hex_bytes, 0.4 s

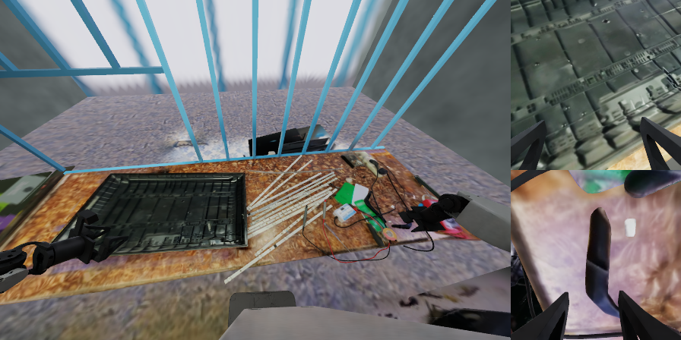R 725 665 247, 1 100 -1, 3 1 100, 44. L -490 529 163, 24 77 60, 93 -1 -37, 87. Base. Head 0 49. Camera 695, 0 75 66, 100 -1 0

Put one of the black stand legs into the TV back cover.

7F87FE8827FE7FD80683380080080080080080002D800800800800800
